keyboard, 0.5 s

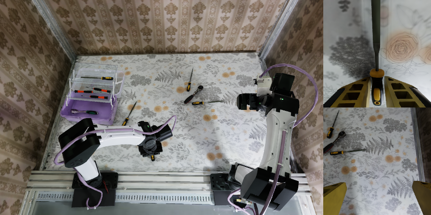R 341 728 424, 2 82 56, 100 -1 -2, 93. L -89 937 280, 1 100 0, 98 -1 19, 16. Camera 954, -4 87 49, 100 5 0

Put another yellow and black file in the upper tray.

L> a40 r64 w70 i3 q13 l6 x16
